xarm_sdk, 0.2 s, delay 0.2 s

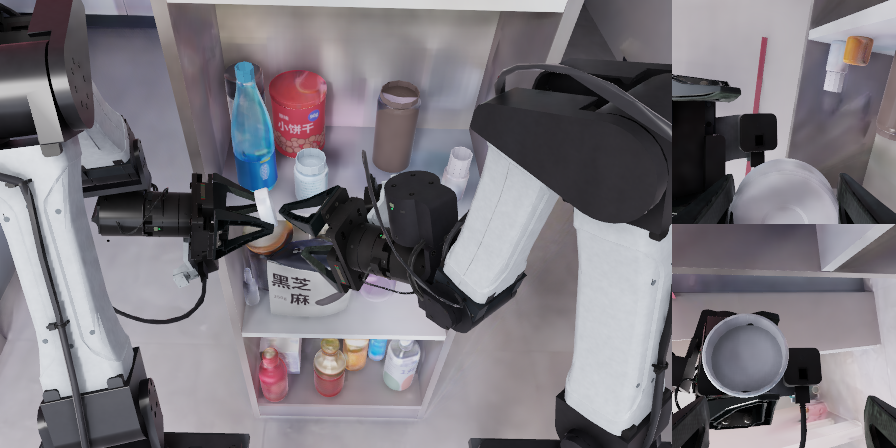R 280 72 -246, 48 82 -32, -10 -31 -95, 77. L 309 128 -251, 17 -96 -20, 96 21 -16, 51. Camera -156 36 283, 65 -1 -76, 1 -100 2
right.set_servo_cartesian([279.7, 72.2, -245.8, -108.4, -3.9, -29.2])
right.set_gripper_position(668)
left.set_servo_cartesian([308.8, 128.1, -251.2, -140.5, 75.0, 140.7])
left.set_gripper_position(441)

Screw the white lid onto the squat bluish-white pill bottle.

right.set_servo_cartesian([304.4, 44.7, -258.2, -117.3, -38.0, -41.4])
right.set_gripper_position(664)
left.set_servo_cartesian([293.5, 139.2, -219.4, -198.3, 60.8, 73.3])
left.set_gripper_position(310)
